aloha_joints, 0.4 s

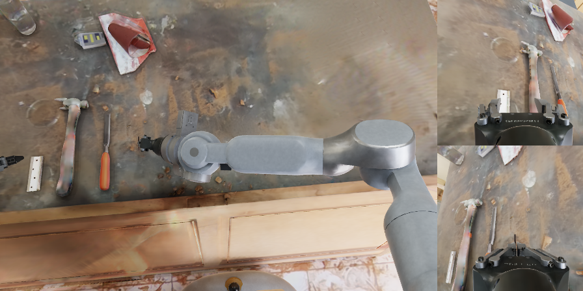R joints -4 82 -68 81 135 8 37, 506 234 41, 43 56 -71, 0 -79 -62, 3. L joints 39 3 28 -75 -96 36 32, 460 542 108, 50 -37 -78, -1 -90 43, 63. Camera 106 58 973, 37 -4 -93, -10 -100 0
[0.677, 0.044, 0.489, -1.311, -1.675, 0.633, 0.567, 0.62, -0.078, 1.439, -1.185, 1.419, 2.355, 0.132, 0.645, 0.03]

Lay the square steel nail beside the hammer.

[0.677, 0.044, 0.489, -1.311, -1.675, 0.633, 0.567, 0.63, -0.127, 1.454, -1.164, 1.371, 2.309, 0.110, 0.632, 0.00]
